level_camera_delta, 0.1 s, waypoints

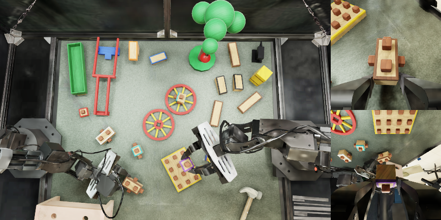R 58 646 -52, -59 73 -34, 48 -2 -88, 31. L -140 829 -124, 66 65 -37, -48 0 -88, 31. Camera 861, 0 99 15, 100 0 0

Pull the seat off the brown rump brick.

R500500500500500498469 L506514504499497499469
